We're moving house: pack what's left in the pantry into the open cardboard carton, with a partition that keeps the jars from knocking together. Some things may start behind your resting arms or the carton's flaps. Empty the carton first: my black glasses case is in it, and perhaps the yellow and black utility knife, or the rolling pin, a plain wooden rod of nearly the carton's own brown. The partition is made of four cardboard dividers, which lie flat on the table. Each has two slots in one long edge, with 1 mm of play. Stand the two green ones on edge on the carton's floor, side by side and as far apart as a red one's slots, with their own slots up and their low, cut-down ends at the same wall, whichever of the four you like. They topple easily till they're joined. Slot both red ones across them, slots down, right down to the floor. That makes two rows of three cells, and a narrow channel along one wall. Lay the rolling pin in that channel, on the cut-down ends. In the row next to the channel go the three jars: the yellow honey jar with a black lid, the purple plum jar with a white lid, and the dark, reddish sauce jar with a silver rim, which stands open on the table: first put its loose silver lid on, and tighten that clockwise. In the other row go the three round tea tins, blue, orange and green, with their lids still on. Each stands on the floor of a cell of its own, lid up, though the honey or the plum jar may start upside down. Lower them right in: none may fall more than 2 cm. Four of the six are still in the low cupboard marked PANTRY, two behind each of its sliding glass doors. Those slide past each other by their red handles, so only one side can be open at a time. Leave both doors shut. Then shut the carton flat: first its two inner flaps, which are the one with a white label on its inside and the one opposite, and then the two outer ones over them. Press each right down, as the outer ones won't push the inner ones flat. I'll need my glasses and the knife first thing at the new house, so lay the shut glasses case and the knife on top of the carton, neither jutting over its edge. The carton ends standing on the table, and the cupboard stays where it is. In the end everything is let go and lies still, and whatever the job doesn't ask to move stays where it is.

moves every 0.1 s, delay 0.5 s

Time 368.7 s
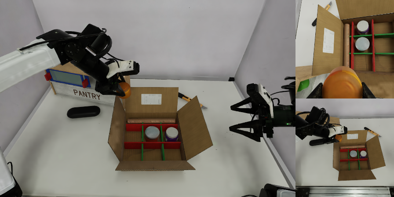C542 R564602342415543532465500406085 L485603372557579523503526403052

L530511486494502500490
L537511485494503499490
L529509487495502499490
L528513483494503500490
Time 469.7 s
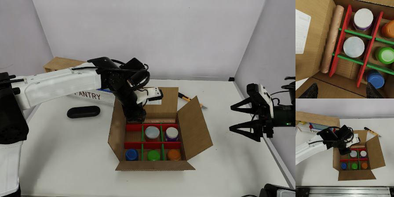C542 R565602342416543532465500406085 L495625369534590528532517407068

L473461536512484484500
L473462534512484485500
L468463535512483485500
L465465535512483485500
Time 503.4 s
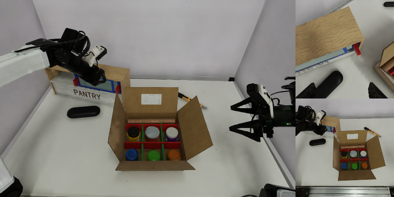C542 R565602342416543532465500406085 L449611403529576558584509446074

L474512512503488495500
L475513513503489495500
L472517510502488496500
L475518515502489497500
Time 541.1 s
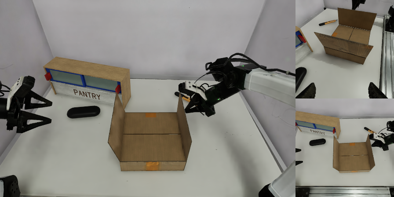C542 R536624370434575507489499401000 L429601343585542531535500406074

R474531511502504499500
R477538507501503498500
R483540505500503498500
R486537505501503497500
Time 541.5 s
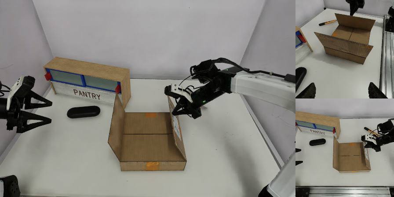C542 R524628370434575506490499401000 L429601343585542531535500406074

R490538503500503497500
R493535502500503497500
R496533501500503497500
R497530501500503496500
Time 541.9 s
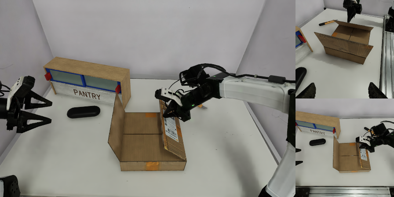C542 R518633371433574507490500400000 L429601343585542531535500406074

R498528500499503496500
R499525499499503495500
R501526497498503495500
R502527496497503495500
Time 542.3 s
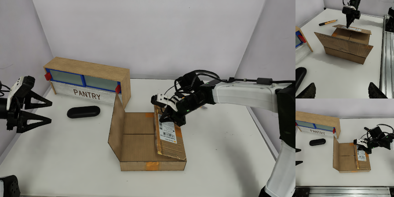C542 R515641371433574506491500400000 L429601343585542531535500406074

R503528495497503494500
R503526496497503495500
R502523497498502495500
R501521498499502496500
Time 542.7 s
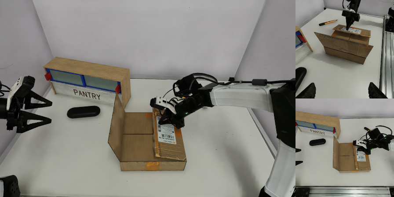C542 R515643371434575506491499400000 L429601343585542531535500406074

R501519498499502496500
R501519498499502496500
R501518498499502496500
R501517499499502496500
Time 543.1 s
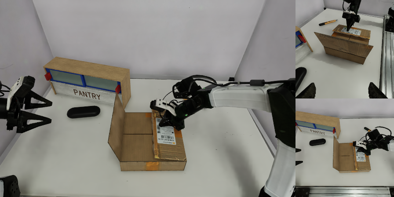C542 R515646370435576504490497401000 L429601343585542531535500406074

R501511500500502497500
R500504501
R501504500
R502504499
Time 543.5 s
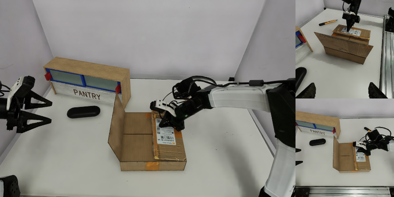C542 R515648369436577504490497401000 L429601343585542531535500406074

R503504499
R503504499
R502504498
R502504498
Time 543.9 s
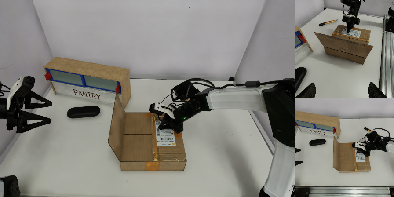C542 R515649369437577505489498401000 L429601343585542531535500406074

R502503498
R502503498
R502503498
R502495496498500499500 L502510509498501506460
R503487495 L505520518495501511460
R502479494 L512530525494503516460
R502471494498499499500 L515534530494502518464
R502468495 L512529530497500517470
R505460496500498502500 L515527529499498516490
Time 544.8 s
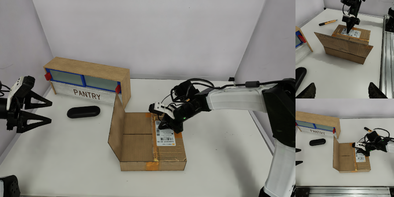C542 R515649369437577505489498401000 L429601343585542531534499406068

R506453499502498506500 L519525528501498515500
R507447501504498508500 L524525527501498514500
R513442502504498511500 L528525525502498513500
R519440503504498512500 L530525524503497513500
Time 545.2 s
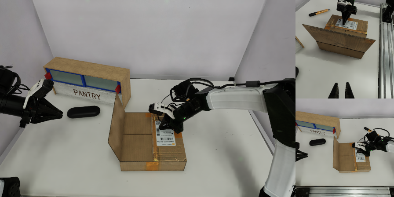C542 R516649369440580504488496401000 L435609347582553519526495404005

R518445501504497512500 L526520521504497511500
R522445497503497513500 L525518519504497509500
R525446492503496513500 L525516518505496508500
R524450490502496513500 L522512517505496506500
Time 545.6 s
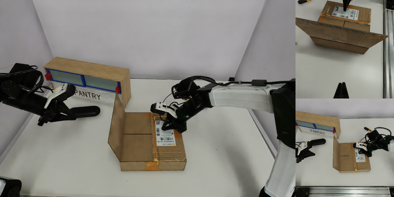C542 R518646366442581502487493401000 L443617351576564513521494402000

R528452487502497513500 L522510511505498505500
R529455481501497514500 L520508509505498504500
R532458478500497514500 L519507506505499503500
R534457475501498515500 L522502508504498502500
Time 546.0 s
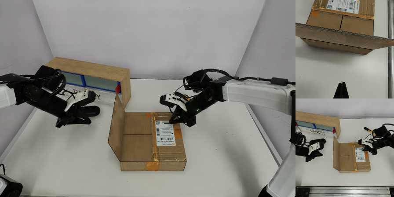C542 R526637367438578504485494401000 L452624353569572509518495402000

R532456472502498515500 L524497512504495502500
R531457469502499516500 L526493516504493501500
R529457466503499517500 L531488518505493500500
R528459465504500517500 L534485518505493499500
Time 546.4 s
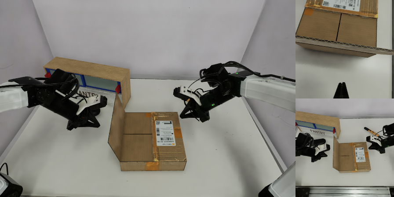C542 R535628366433574507482493402000 L459629353566575507516496401000

R525460463504500517500 L535486517505494499500
R523460461506502518500 L539489516506495498500
R521460459507503519500 L542492516506495497500
R515465462507502518500 L538494516506495497500
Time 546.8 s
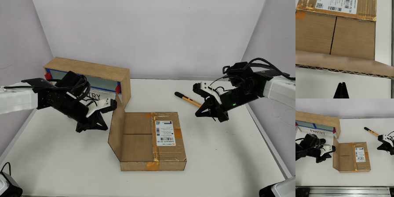C542 R549618361427567512477492403000 L468630352563577506516495401000

R512467467508503516500 L539499516506495497500
R511471471509505514500 L541502517507496496500
R508476477508504512500 L536501517507496496500
R502478482507501510500 L536508516507496496500
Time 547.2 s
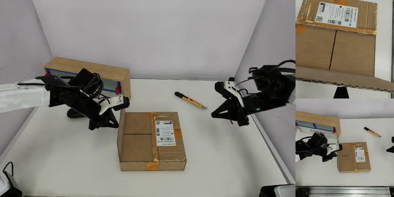C542 R558612354422560519472493404000 L477628353563577507516495401000

R496480488506497509500 L535512516507496495500
R494484492504497508500 L529508516507496495500
R494485494503497508500 L527513514507497495500
R495485494503497507500 L522512514506496496500
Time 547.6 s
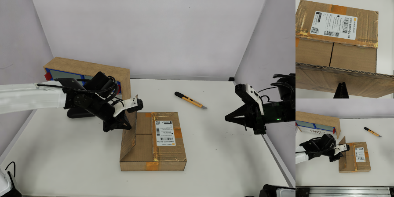C542 R566607345420552531461496408000 L490632353563577506515496401000

R495485495503497507500 L519510514506497496500
R496485495504498506500 L513515511505497498500
R496486497504498505500 L509514510505497498500
R497489499503499504500 L506513509504497498500
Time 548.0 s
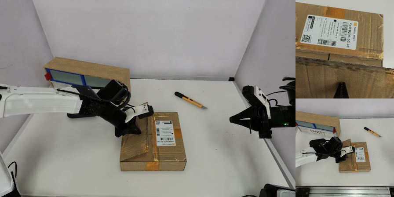C542 R566605343420550533462498408000 L496639353563577506515496401000

R498492500502499502500 L504513507504497499500
R500494501 L501514506503497500500
R500496501 L499513505502497501500
L498512504502497502500
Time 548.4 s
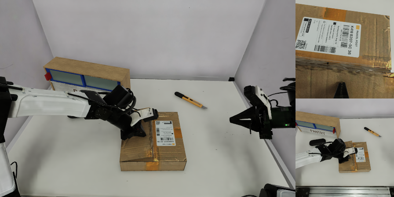C542 R565604342417546532463497407000 L501643354565576507515497401000

L497513504501497502500
R501502501 L496514503501497502500
R501502501 L496513503501497502500
R501502501 L497510504502497502500
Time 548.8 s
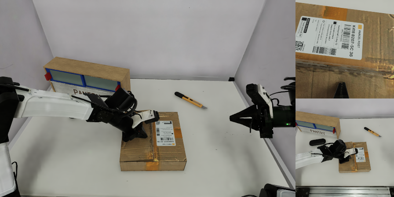C542 R564602342415543531464498407000 L501646354565576507515497401000

L499507505502497501500
L499507505502497501500
L499507505502497501500
L499507505502497501500
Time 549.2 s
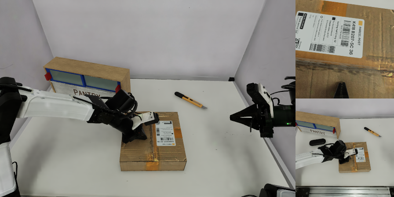C542 R564601342415543532464498407000 L501648354564577507515496401000

L498506504502497501500
L498506503502498501500
L497506502
L496506501
L496506500500499503500
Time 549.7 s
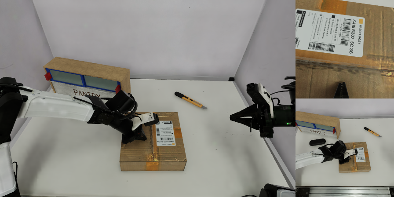C542 R564601342415543532464498407000 L501649354564577507515496401000

L495506500500499503500
L495506500499499503500
L495505500499499503500
L495506500499499503500
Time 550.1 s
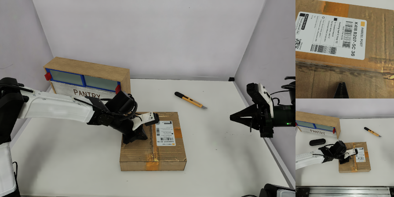C542 R564601342415543532464498407000 L502649355565576509516498401000

L495505500499499503500
L494498499499499504500
L492491499499499505500
L492481499499499504500
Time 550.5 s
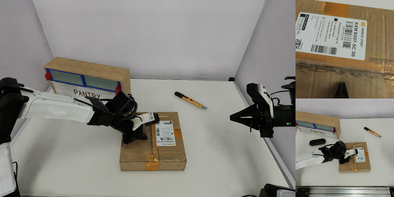C542 R565602342416543532464498407000 L502649355565575509516498401000

L492472500500500504500
L488465505500501504500
L485458511501503503500
L478456522502504501540
L474454532504504499540
L469458534503505498540
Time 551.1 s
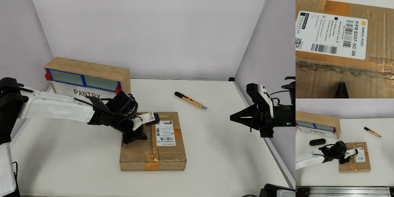C542 R565602342416544532464498407000 L501649355563577510517499401000

L469461531502507498540
L478463521501508497540
L478467519501508496530
L476472517499508496511
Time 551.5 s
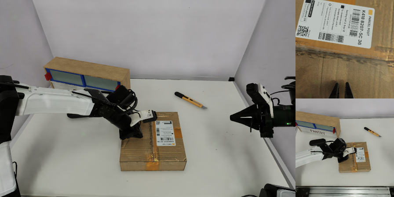C542 R565602342416544532464498407000 L494646360554584510519499402038

L473476519498508497505
L469478522498507497500
L469482521498507497500
L468487518497508497500
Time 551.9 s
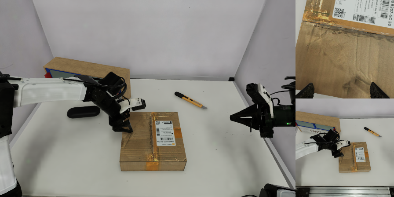C542 R565602342416544532464498407000 L483643370549586511520501402084

L480485511497507496500
L480485511498507495500
L478485512498507494500
L471486516498506494500
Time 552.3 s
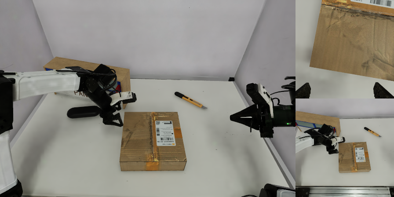C542 R565602342416544532464498407000 L473642377547588509519500402089

L479485514498505494500
L478485513499506494500
L479485512499507493500
L472486516499506492500
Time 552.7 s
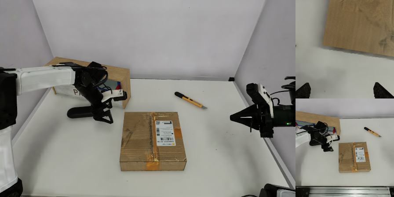C542 R565602342416544532464498407000 L462644381543590504518496402089

L478486514500504492500
L477486514501504492500
L479486513501505491500
L473486518502505491500
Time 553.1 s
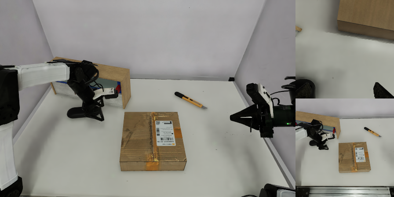C542 R565602342416544532464498407000 L452646386541591501517494402089

L468487525505504490500
L467487528507503490500
L476485526509504490500
L485485526510504490500
